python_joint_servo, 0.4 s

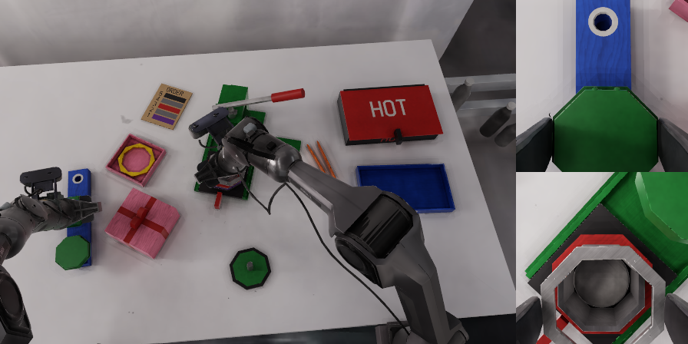R joints 47 124 -99 -1 52 11, 381 40 77, 26 19 -95, 50 -87 -4, 81. L joints 15 94 -40 -23 19 31, 316 373 46, 40 4 -92, 10 -100 0, 68. Camera -3 0 860, 42 -3 -91, -7 -100 0
right.servo_j([0.812, 2.173, -1.736, -0.014, 0.910, 0.186])
right.gripper.move(0.081)
left.servo_j([0.267, 1.634, -0.706, -0.409, 0.338, 0.545])
left.gripper.move(0.068)

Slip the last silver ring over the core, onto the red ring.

right.servo_j([0.825, 2.189, -1.781, -0.036, 0.929, 0.216])
right.gripper.move(0.070)
left.servo_j([0.267, 1.633, -0.700, -0.428, 0.326, 0.557])
left.gripper.move(0.056)
